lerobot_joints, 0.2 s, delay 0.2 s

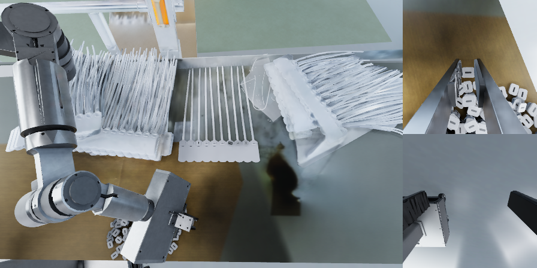R joints 121 -61 -71 -103 10 140 -7, 416 -525 110, 1 0 -100, 0 -100 0, 96. L joints 24 83 13 -75 -42 61 -65, 520 -6 38, 40 -31 -86, -60 -80 0, 15. Camera 555 -1 556, 13 40 -91, 94 -33 -1
{"right_j1.pos": 121.2, "right_j2.pos": -60.7, "right_j3.pos": -70.8, "right_j4.pos": -103.1, "right_j5.pos": 9.8, "right_j6.pos": 140.3, "right_j7.pos": -7.4, "right_grip.pos": 100, "left_j1.pos": 24.0, "left_j2.pos": 83.4, "left_j3.pos": 13.1, "left_j4.pos": -74.6, "left_j5.pos": -42.3, "left_j6.pos": 61.1, "left_j7.pos": -64.5, "left_grip.pos": 15}

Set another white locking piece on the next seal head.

{"right_j1.pos": 121.2, "right_j2.pos": -60.7, "right_j3.pos": -70.8, "right_j4.pos": -103.1, "right_j5.pos": 9.8, "right_j6.pos": 140.3, "right_j7.pos": -7.4, "right_grip.pos": 100, "left_j1.pos": 25.0, "left_j2.pos": 75.5, "left_j3.pos": 4.5, "left_j4.pos": -68.6, "left_j5.pos": -48.1, "left_j6.pos": 57.0, "left_j7.pos": -46.5, "left_grip.pos": 0}
